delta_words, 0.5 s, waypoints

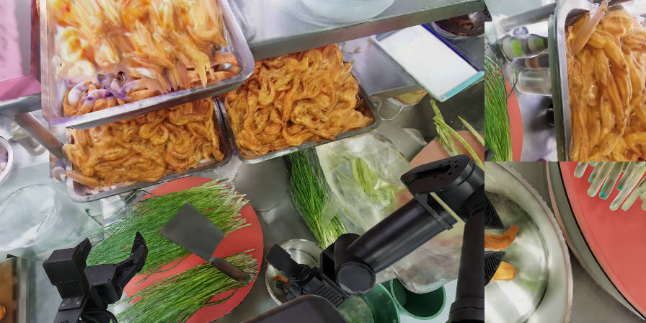R 125 972 93, -20 97 16, 62 0 79, 20. L -279 692 160, -9 57 82, 99 -2 13, 103. Camera 1029, 0 90 44, 100 0 0

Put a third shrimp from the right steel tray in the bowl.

R right 16 up 121 near 1 ccw 2 tipleft 2 open 19
